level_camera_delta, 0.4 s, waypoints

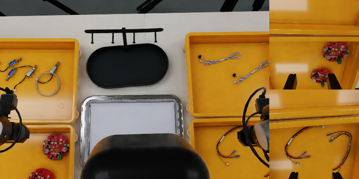R 366 957 90, 9 100 2, 100 -9 -3, 42. L -356 934 98, 5 98 18, 100 -5 3, 42. Camera 1095, 0 97 24, 100 0 0

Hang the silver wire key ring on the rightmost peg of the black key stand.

L514560587486449489500
